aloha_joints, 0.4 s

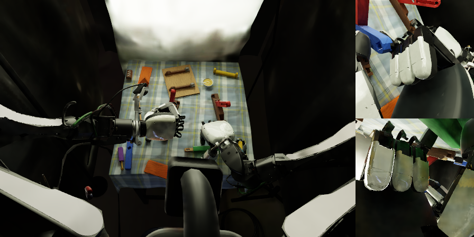R joints -47 -69 29 63 67 -112, 298 -61 15, -5 71 -71, -100 -8 -1, 33, tips 45 102 68, 46 43 74, 24 75 6, 38 73 -9, 50 73 -26. L joints 49 -51 47 49 -41 107, 393 67 103, 55 -16 -82, -22 -97 4, 12, tips 39 -90 69, 39 -51 72, 23 -73 11, 38 -73 -4, 48 -73 -18. Camera -12 25 755, 50 1 -86, 3 -100 1
[0.861, -0.886, 0.821, 0.862, -0.715, 1.865, 0.13, 0.039, -0.090, 0.069, 0.039, -0.051, 0.072, 0.023, -0.073, 0.011, 0.038, -0.073, -0.004, 0.048, -0.073, -0.018, -0.829, -1.205, 0.512, 1.093, 1.169, -1.954, 0.34, 0.045, 0.102, 0.068, 0.046, 0.043, 0.074, 0.024, 0.075, 0.006, 0.038, 0.073, -0.009, 0.050, 0.073, -0.026]

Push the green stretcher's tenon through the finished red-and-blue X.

[0.861, -0.886, 0.821, 0.862, -0.715, 1.865, 0.00, 0.039, -0.091, 0.069, 0.039, -0.051, 0.072, 0.023, -0.073, 0.011, 0.038, -0.073, -0.004, 0.048, -0.073, -0.018, -0.829, -1.205, 0.512, 1.094, 1.169, -1.955, 0.00, 0.045, 0.094, 0.066, 0.046, 0.049, 0.071, 0.024, 0.075, 0.006, 0.038, 0.073, -0.009, 0.050, 0.073, -0.026]
